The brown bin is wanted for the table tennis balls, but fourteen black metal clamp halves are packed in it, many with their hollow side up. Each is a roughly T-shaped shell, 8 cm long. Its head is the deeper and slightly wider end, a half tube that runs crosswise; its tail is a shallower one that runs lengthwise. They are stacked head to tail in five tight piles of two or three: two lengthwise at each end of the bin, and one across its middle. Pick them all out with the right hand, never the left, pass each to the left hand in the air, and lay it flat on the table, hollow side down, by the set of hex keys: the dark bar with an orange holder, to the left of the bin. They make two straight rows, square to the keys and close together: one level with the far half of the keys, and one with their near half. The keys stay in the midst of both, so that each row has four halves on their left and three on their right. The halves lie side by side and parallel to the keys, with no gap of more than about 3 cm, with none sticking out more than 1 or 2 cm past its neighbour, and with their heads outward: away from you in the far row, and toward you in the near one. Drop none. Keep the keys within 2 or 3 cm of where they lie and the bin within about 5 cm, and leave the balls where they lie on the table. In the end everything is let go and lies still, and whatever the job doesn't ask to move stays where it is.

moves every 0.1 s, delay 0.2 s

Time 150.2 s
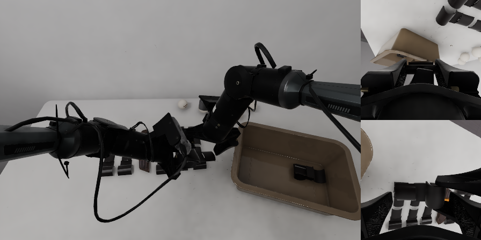C549 R510611319467594493410467473092 L504610315577562518468513594042

R554500516502511491500 L458515507479487508490
R568511516503514488500 L451516508474483511504
R575517512503517486500 L444514512474479515500
R577517511503519486500 L438513514475476517490
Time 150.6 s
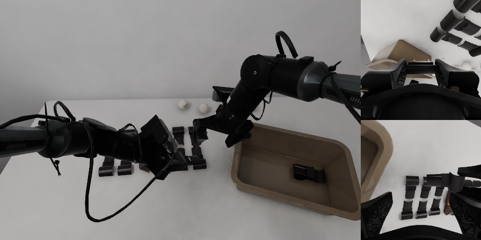C549 R517608323468595497408469477092 L496614316573567516461521590042

R577515508504519486508 L432512514477472519490
R577514504505518486508 L428510515479470520490
R577514498505518486500 L424506515483468520504
R577513494505517486500 L422503515486467521500
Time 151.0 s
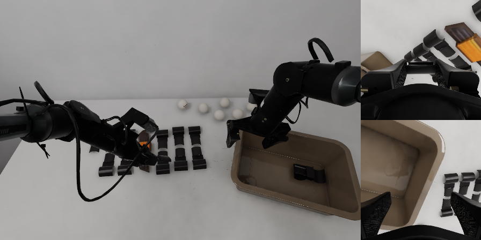C549 R541613326483598504402483494096 L477618320555582513435533569042

R576513489504517486500 L420503513489465521490
R575512484504516487500 L419503513492464521490
R566511481504514488500 L423506512495466520504
R558509480503513489500 L427508511497468518500
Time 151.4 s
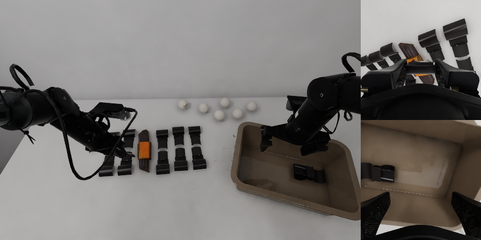C549 R569617323501599510401499515099 L449620325526596513407521531042

R542507485502509492500 L444508508498476514490
R530505489502507494500 L459507508500482510490
R517503494501504497500 L477505507501490506504
R509502497501502498500 L487503506501495503500
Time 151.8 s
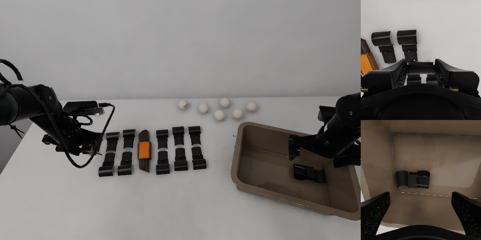C549 R586619317513598512404509527099 L429621327504599513400504499042

R505502498 L493503505501498501490
R504502498 L494503505
R504502499 L494503505501499501504
R504502499 L495503505
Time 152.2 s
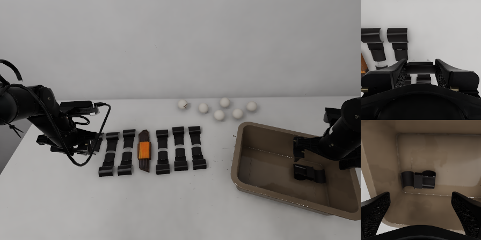C549 R588619316514598513405510529099 L425622328500599513400501494042

R504502499 L496502504501499501490
R503502499 L497501503
L498500502500499500504
hold
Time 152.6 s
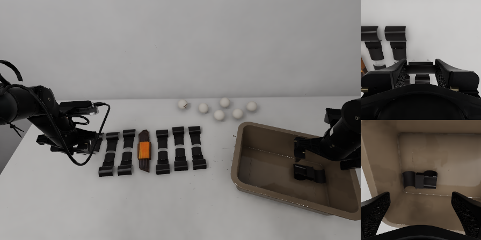C549 R589619316515598513405511529099 L425622329500599514400500493042

L500500500500500500490
hold
L500500498500500500504
hold
